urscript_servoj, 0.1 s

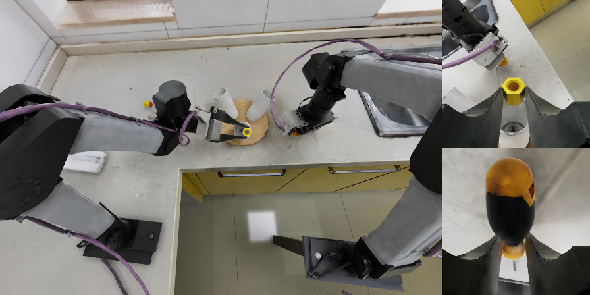R joints 15 119 88 -62 0 -104, 382 -243 30, -4 -2 -100, 88 48 -5, 24. L joints -27 105 41 54 68 37, 285 -9 132, -10 -99 -6, -88 12 -47, 25. Camera 47 9 555, 40 8 -91, 10 -99 -5
servoj([0.2662, 2.0802, 1.5407, -1.0798, 0.0087, -1.8072]) # right
rq_move(183) # right
servoj([-0.4795, 1.8285, 0.7122, 0.9500, 1.1819, 0.6394]) # left
rq_move(183) # left

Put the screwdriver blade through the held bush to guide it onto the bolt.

servoj([0.2983, 1.9142, 1.5655, -1.1825, -0.2298, -1.8379]) # right
rq_move(255) # right
rq_move(255) # left
